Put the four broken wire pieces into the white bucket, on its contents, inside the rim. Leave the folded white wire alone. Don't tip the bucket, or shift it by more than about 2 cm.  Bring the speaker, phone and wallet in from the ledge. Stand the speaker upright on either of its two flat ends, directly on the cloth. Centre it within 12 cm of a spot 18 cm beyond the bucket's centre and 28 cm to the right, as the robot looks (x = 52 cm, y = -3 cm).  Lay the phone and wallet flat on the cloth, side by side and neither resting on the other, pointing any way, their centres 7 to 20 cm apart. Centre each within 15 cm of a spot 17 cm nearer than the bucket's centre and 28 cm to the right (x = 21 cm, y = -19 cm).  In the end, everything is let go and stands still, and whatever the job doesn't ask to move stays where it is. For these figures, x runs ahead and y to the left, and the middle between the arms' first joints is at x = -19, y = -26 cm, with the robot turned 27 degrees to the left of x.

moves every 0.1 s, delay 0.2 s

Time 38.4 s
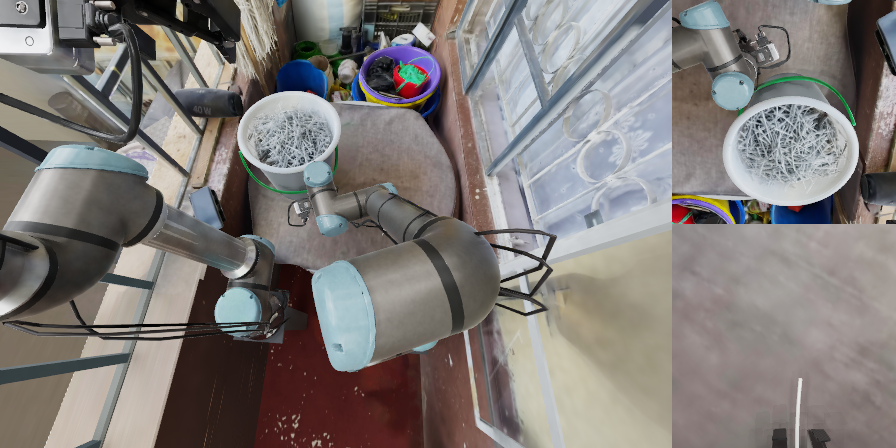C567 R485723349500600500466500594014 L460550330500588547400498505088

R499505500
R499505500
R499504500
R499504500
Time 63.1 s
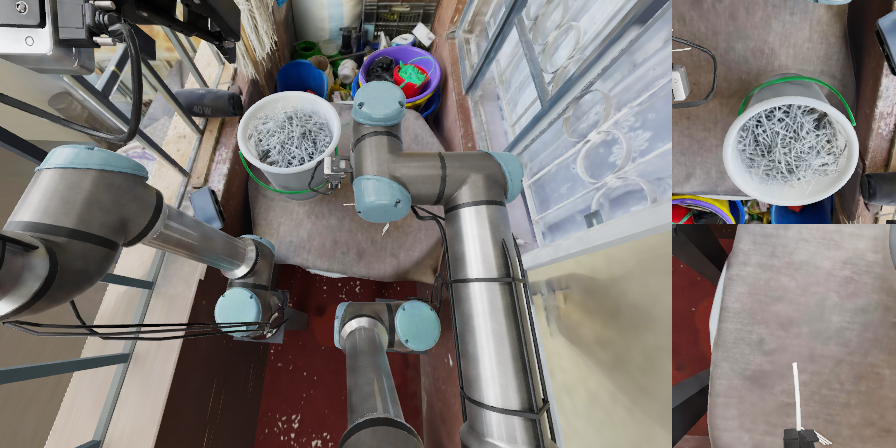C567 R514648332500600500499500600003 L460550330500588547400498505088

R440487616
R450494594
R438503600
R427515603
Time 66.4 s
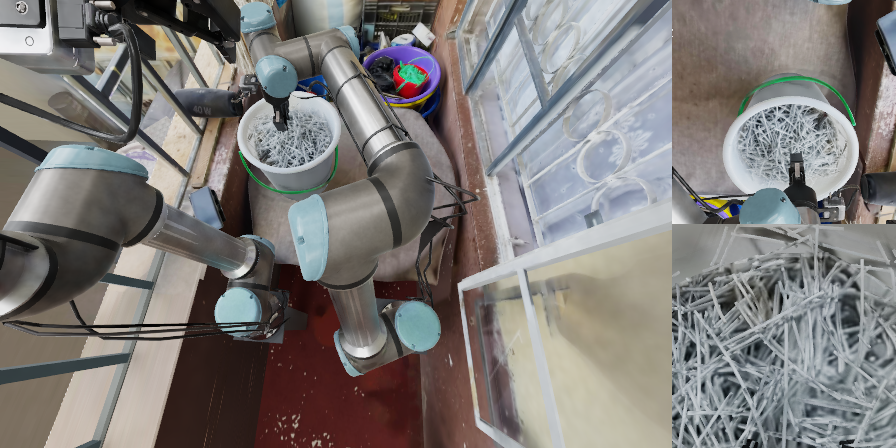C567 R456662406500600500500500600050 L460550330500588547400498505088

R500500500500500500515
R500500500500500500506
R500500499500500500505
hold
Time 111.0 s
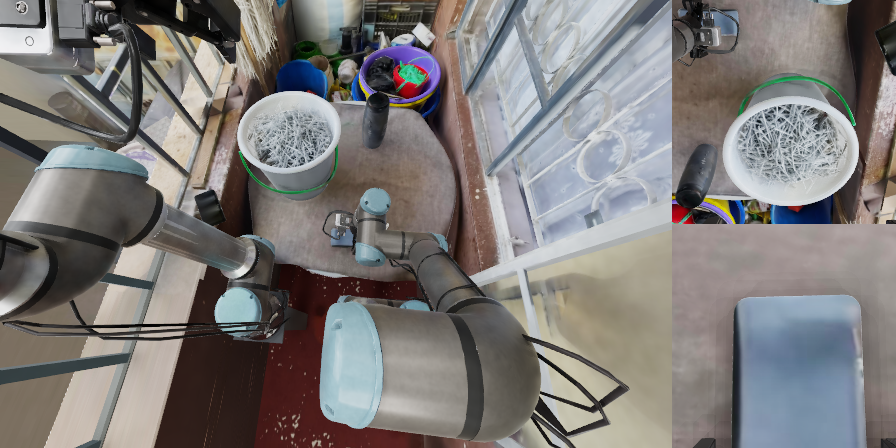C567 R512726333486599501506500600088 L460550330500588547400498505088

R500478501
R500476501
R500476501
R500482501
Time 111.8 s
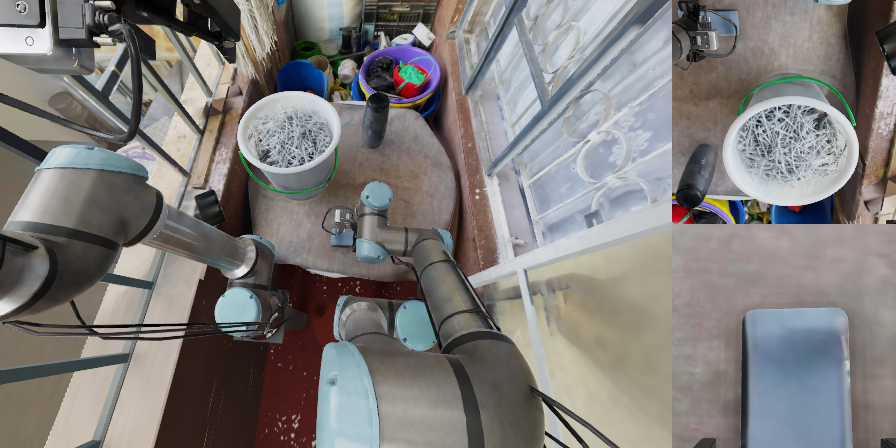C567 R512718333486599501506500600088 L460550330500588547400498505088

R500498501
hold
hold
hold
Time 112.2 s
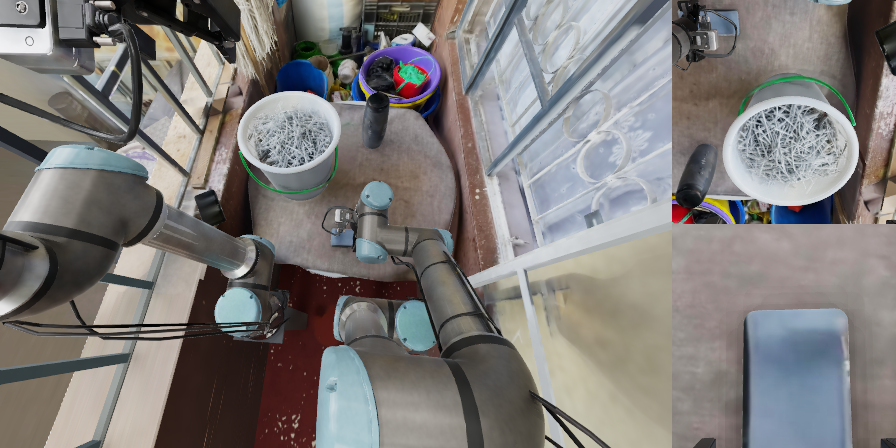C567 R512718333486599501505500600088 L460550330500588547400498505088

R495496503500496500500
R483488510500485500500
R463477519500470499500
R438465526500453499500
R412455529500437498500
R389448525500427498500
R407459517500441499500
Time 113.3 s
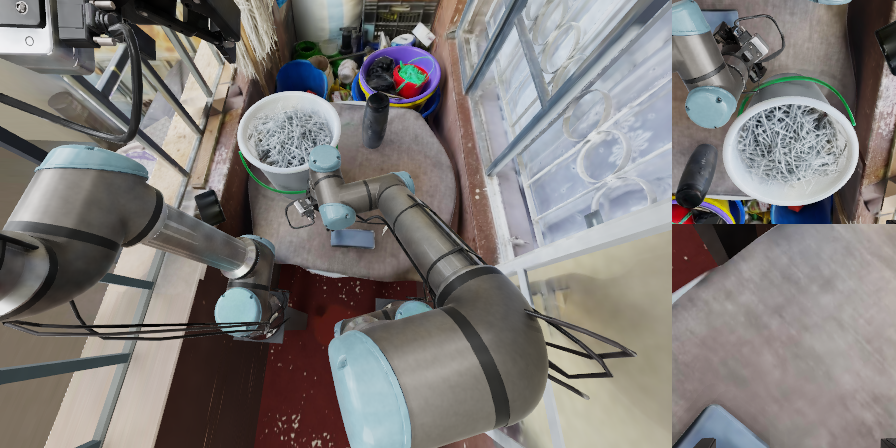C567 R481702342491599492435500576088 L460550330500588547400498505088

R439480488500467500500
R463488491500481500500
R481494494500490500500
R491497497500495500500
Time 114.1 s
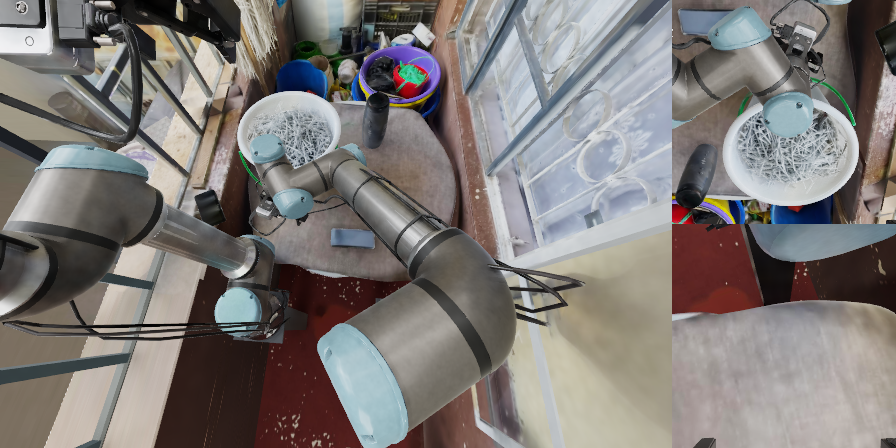C567 R456693338495599489408500539088 L460550330500588547400498505088

hold
R496498502500498500500
R485494507500493500500
R469488514500486500500
R450481521500478500500
R430477526500470500500
R413474527500463500500
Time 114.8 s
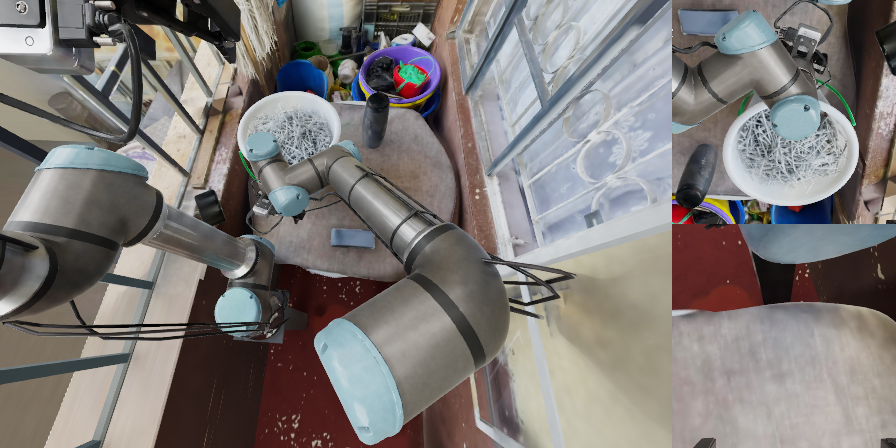C567 R453692340496599488406500534088 L460550330500588547400498505088

R399475524499458500500
R391477518499455500500
R389481509499454500500
R392486501499455500500
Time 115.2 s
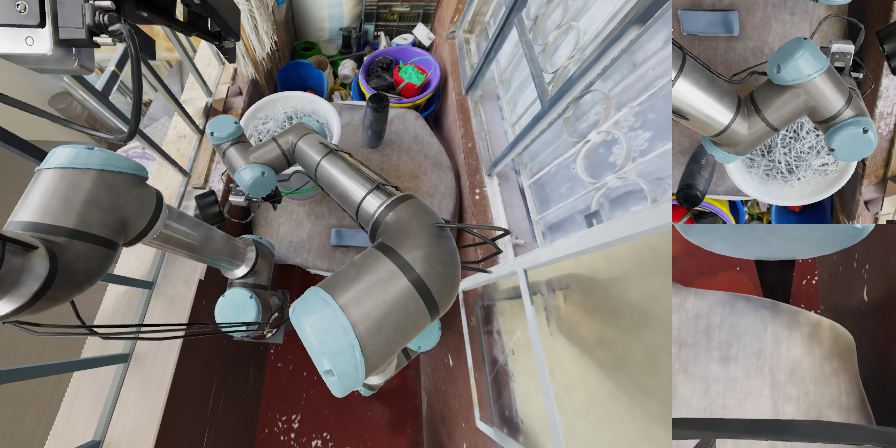C567 R433686346499599488400500505088 L460550330500588547400498505088

R402490494499459500500
R418494490499465499500
R439497490499474499500
R460499492499483499500
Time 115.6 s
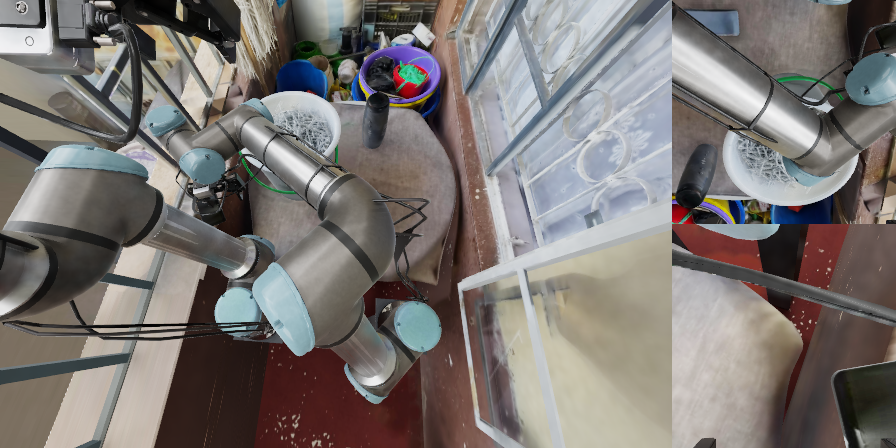C567 R407682347504599487405500469088 L460550330500588547400498505088

R477500495499491500500
R489500497500495500500
R495500499
R498500499
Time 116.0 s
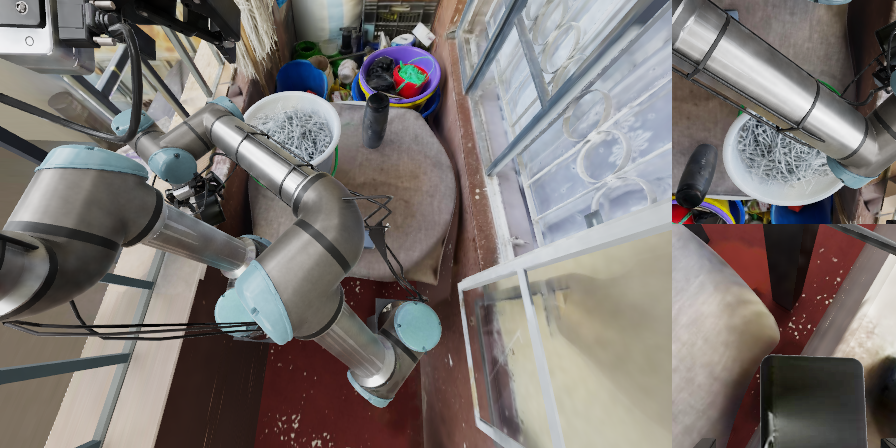C567 R396682345507599488412500453088 L460550330500588547400498505088

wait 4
R498503501500501500500
R496506502
R495509502500502500500
R494510503
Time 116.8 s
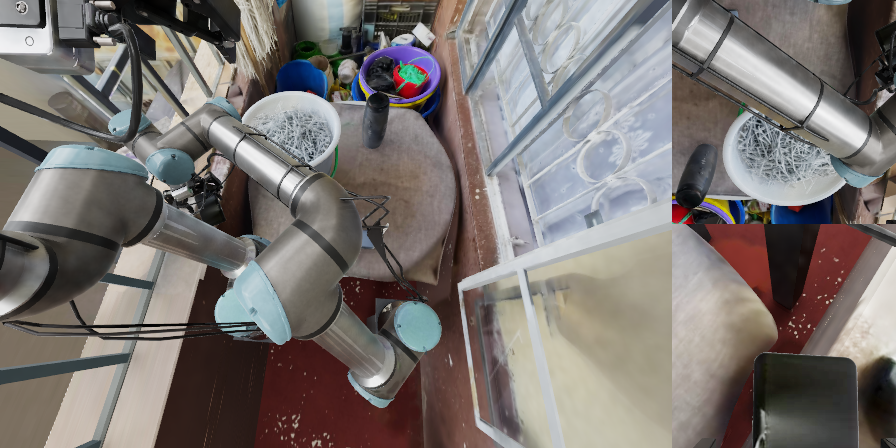C567 R395682345507599488413500451088 L460550330500588547400498505088

R494510503
R495508502500502500500
R496508501
R497507501
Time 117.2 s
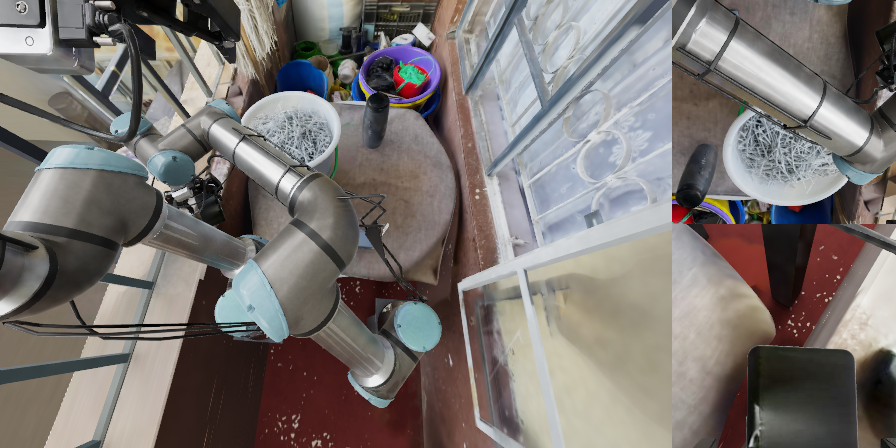C567 R393684345507599488412500452088 L460550330500588547400498505088

R498507500
R499507500
R500507500
R500507500
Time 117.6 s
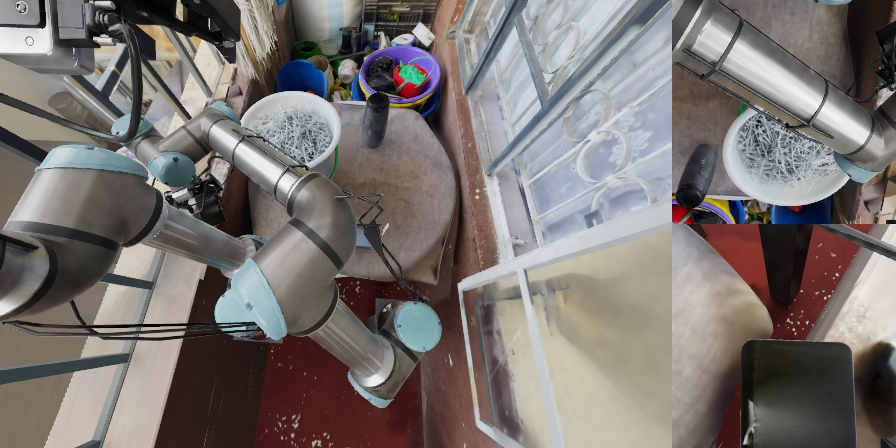C567 R393686346507599488412500453088 L460550330500588547400498505088

R500507500
R500507499
R500506499
R500506499
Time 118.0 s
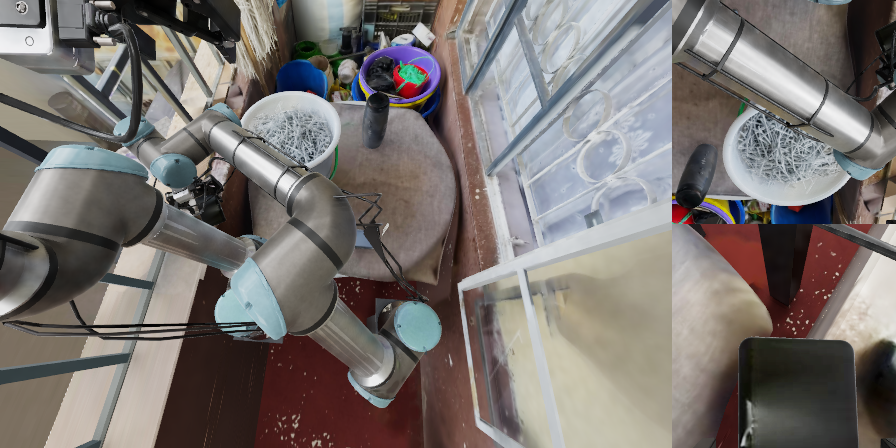C567 R393687346507599488412500453088 L460550330500588547400498505088

R500505499
R500505499
R501504499
R501505500
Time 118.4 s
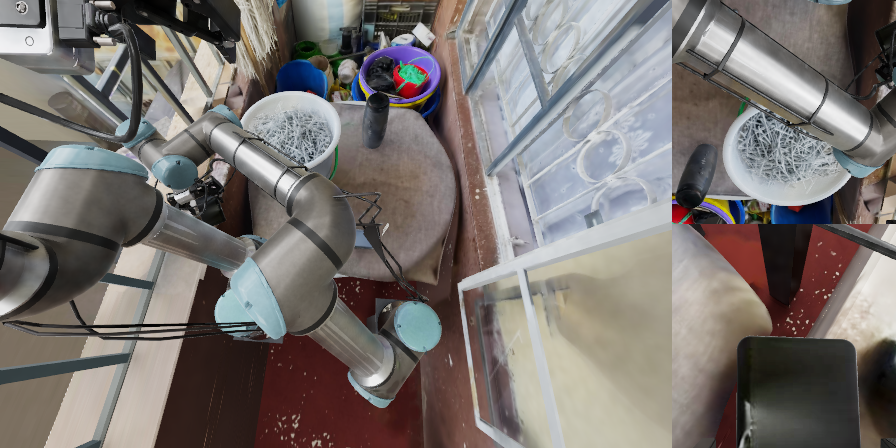C567 R392688346507599488412500453088 L460550330500588547400498505088

R501505500
R500505500
R500505500
R500505500
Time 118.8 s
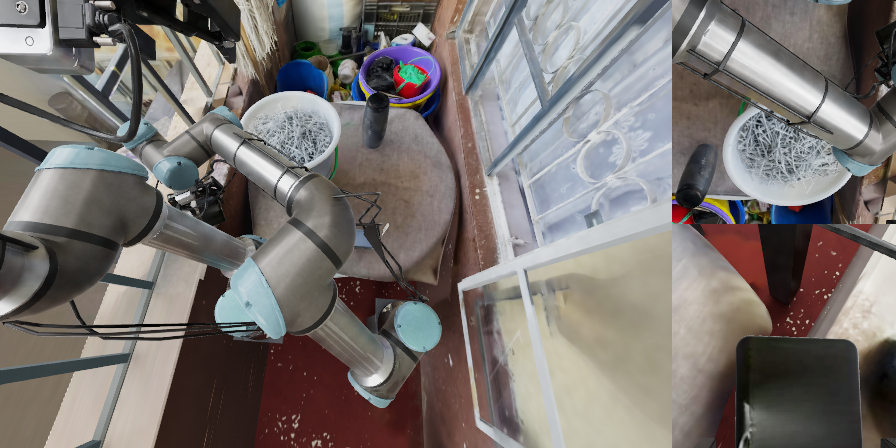C567 R393689346507599488412500453088 L460550330500588547400498505088

R500504500
R501503499
R501502499
R501502499
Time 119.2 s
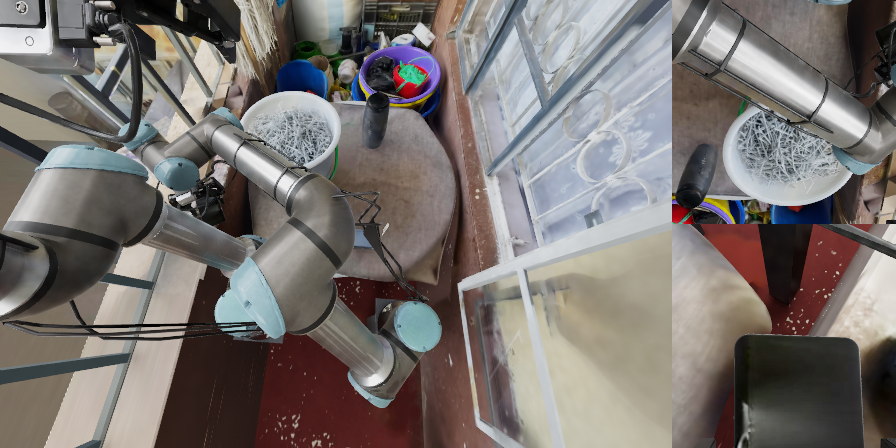C567 R392690346507599488412500453088 L460550330500588547400498505088

hold
R500501500499501500460
R500500500499501500460
R500500500499500500460
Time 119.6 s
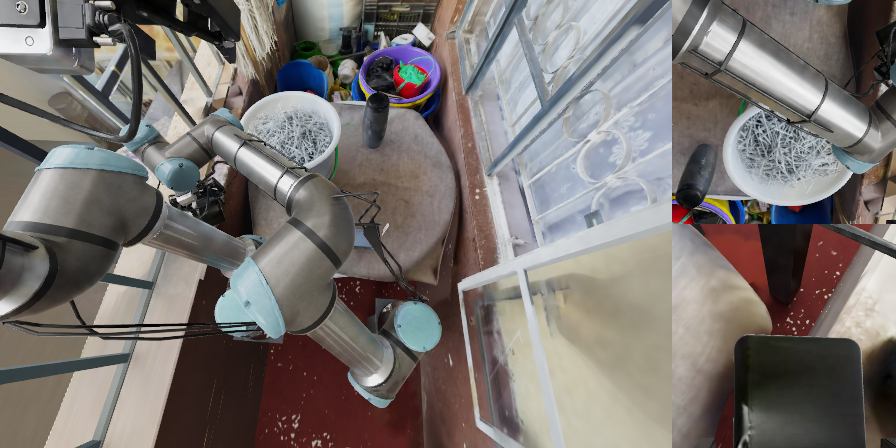C567 R393691346507599488412500453088 L460550330500588547400498505088

hold
R501500501500500500460
R501500501500500500460
R503495501500500500460
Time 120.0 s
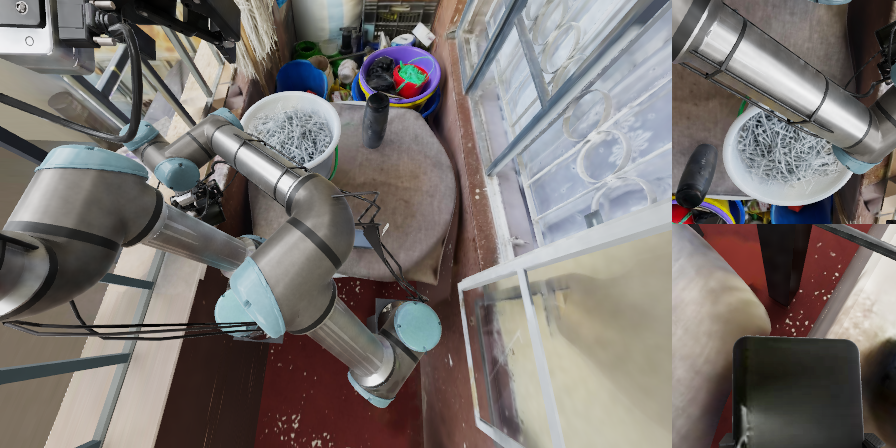C567 R392691346507599488411500453066 L460550330500588547400498505088

R505489501500501500460
R507483500
R508479500
R506482500
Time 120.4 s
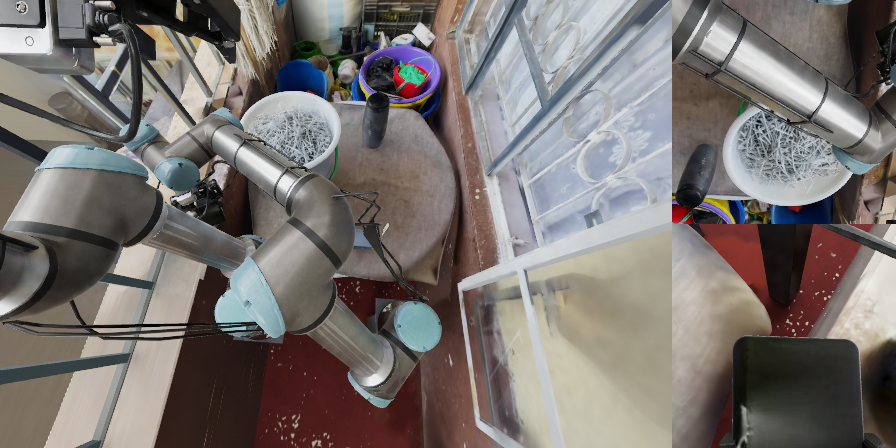C567 R393690345507599488412500453066 L460550330500588547400498505088

R505487501
R503491501
R502495501
R501496501
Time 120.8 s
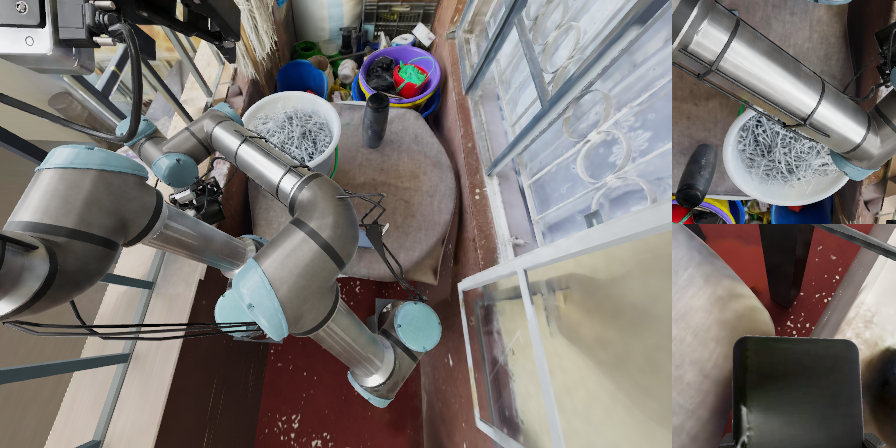C567 R394686345507599487411500454066 L460550330500588547400498505088

R501497501
R501497501
R501497501
R501497501
R501498501
R501498501
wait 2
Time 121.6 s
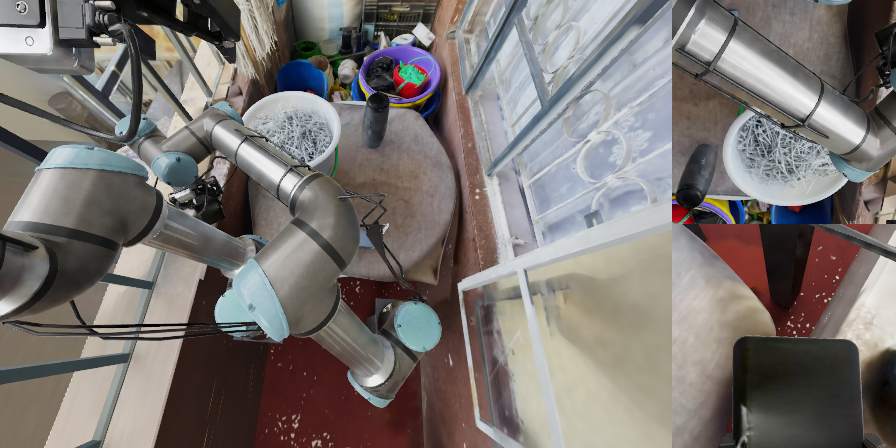C567 R395685345507599487411500454066 L460550330500588547400498505088

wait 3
R504497500
R516488501500504500490
R534476502501509501490
R555462501502515501490
R577450498503521502490
R597442491503526502490
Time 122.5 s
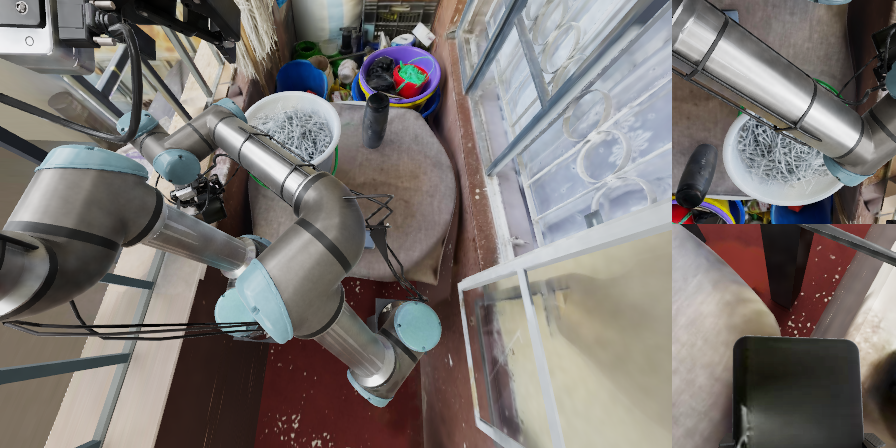C567 R398682346506599488410500457066 L460550330500588547400498505088

R614441482504531503490
R591455483503525502490
R598460474503527502490
R602468465503529503490
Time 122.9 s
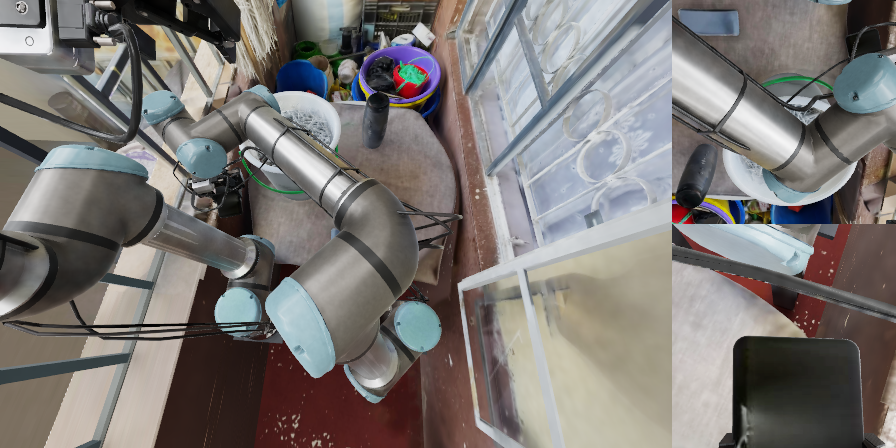C567 R420669345502599490403500476066 L460550330500588547400498505088

R611474455503532503490
R614483446504534503490
R608494440503534503490
R597504439503532503490
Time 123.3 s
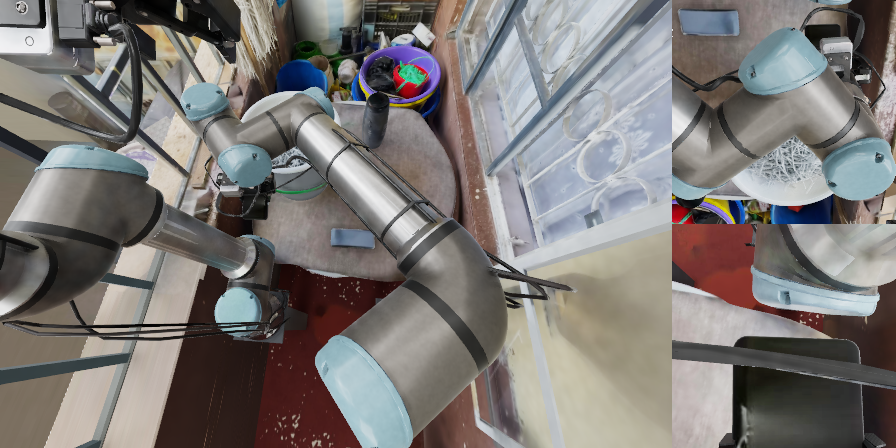C567 R445660338498600492400498500066 L460550330500588547400498505088

R581512443503529503490
R564515452502524502490
R545514464502517502490
R528511477501511501490
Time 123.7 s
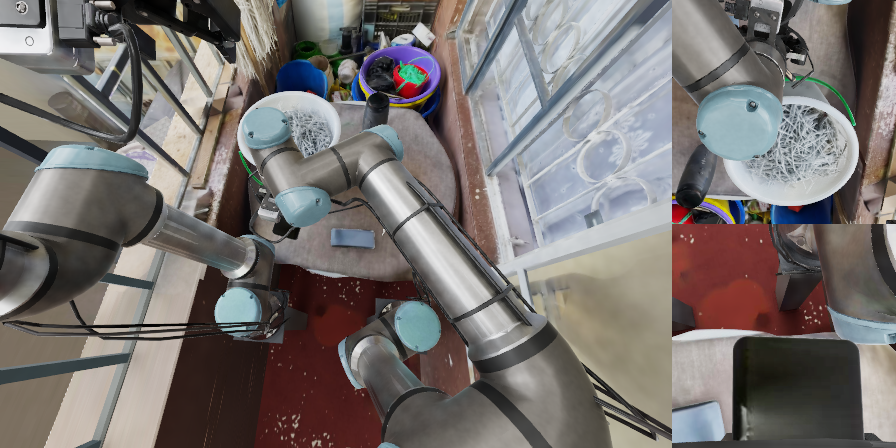C567 R469659324494600496404495527066 L460550330500588547400498505088

R515507487501506501490
R507505493500503500490
R503503497
R501502498
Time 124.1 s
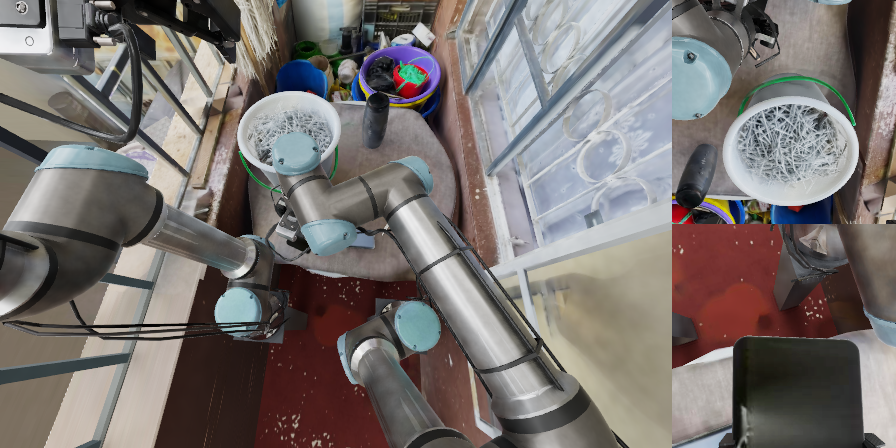C567 R478661318492600499407493537066 L460550330500588547400498505088

hold
R501505505500503500490
R503517520499511500490
R508536542498522501490
R517558565497535501490
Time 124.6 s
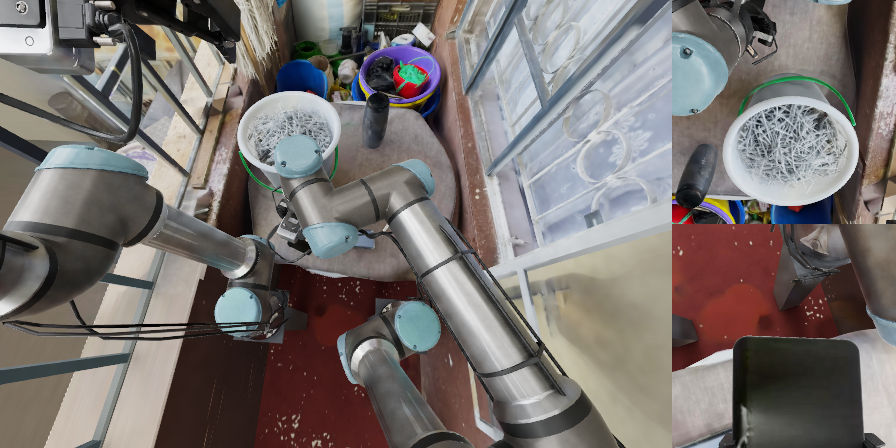C567 R479662317492600499408493539066 L460550330500588547400498505088

R528579583496547502490
R542597593495557502490
R537580573496547502490
R548587570495551502490
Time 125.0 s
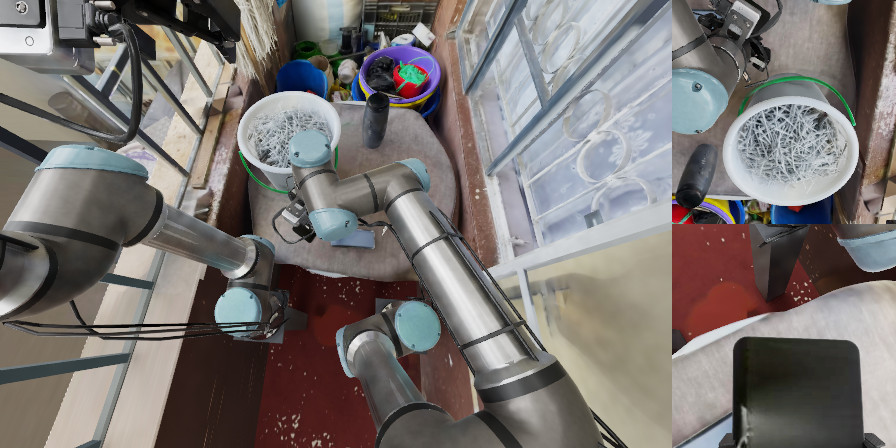C567 R482674331491600499421494561066 L460550330500588547400498505088

R557591563495553503490
R565597558495557503490
R553577543496545502490
R553572533496543502490
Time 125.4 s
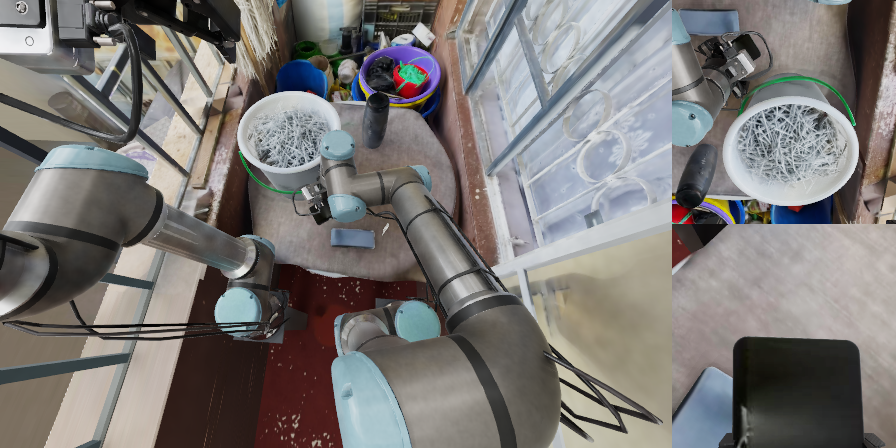C567 R493695350489599499455496589066 L460550330500588547400498505088

R547561524496537502490
R539549517497530502490
R527534511498521502490
R516521506499512501490
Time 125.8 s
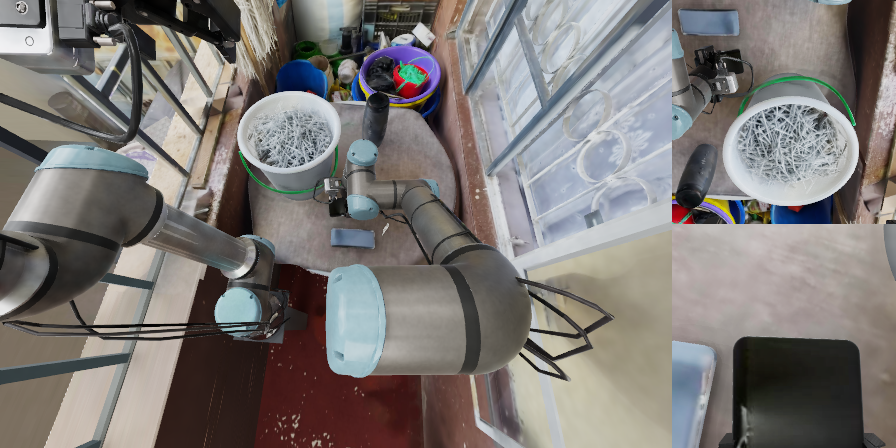C567 R506713359487599500491499600066 L460550330500588547400498505088

R508512503499506501490
R504506501
R501503500
hold
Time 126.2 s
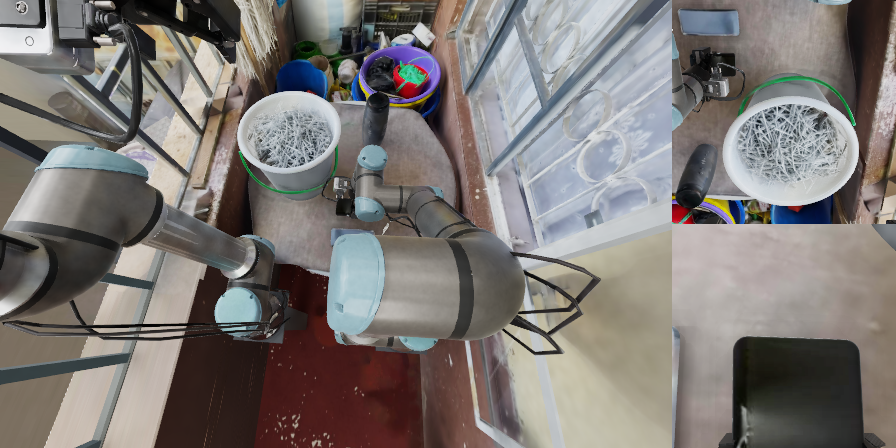C567 R511720361486599501505500600066 L460550330500588547400498505088

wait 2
R500504500
R500506500
R500507500
R500507500
R500507500
